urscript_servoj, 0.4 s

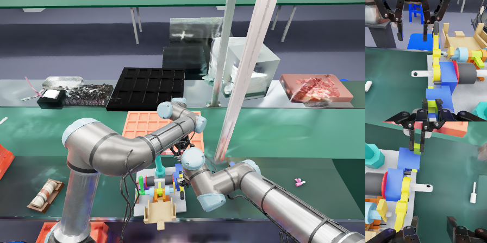R joints 117 -95 126 -129 -96 -166, 337 -15 131, 17 -4 -98, 21 -97 7, 46. L joints 59 -55 78 -78 -115 -31, 474 40 99, -67 -9 -73, -14 99 0, 14. Camera -59 10 974, 68 4 -73, 5 -100 0
servoj([2.0495, -1.6638, 2.2073, -2.2532, -1.6821, -2.8921]) # right
rq_move(121) # right
servoj([1.0306, -0.9576, 1.3688, -1.3541, -2.0147, -0.5367]) # left
rq_move(214) # left

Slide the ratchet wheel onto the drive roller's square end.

servoj([1.9652, -1.6796, 2.1940, -2.1473, -1.6708, -3.0075]) # right
rq_move(122) # right
rq_move(255) # left
